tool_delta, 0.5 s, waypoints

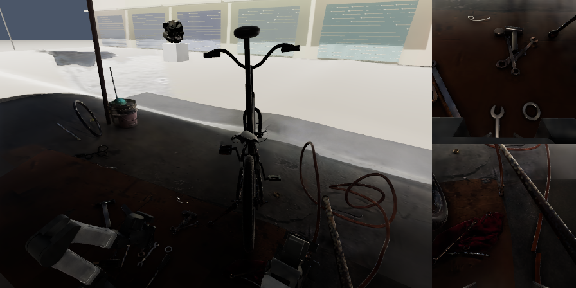R 240 716 457, 42 70 58, 82 -1 -58, 73. L -316 915 771, 35 64 69, 90 0 -45, 29. Camera 1010, 0 45 90, 100 0 0

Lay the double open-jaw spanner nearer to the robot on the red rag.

R500500500500500500500 L475493507502497500499
